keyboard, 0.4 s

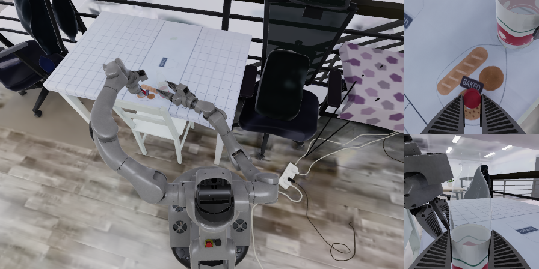R -239 957 829, -79 12 60, 60 -1 80, 66. L -377 1021 843, 7 93 35, 42 29 -86, 28. Camera 1053, -1 88 47, 100 1 0

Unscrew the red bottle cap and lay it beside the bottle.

R> f5 x40 L> f6 x28
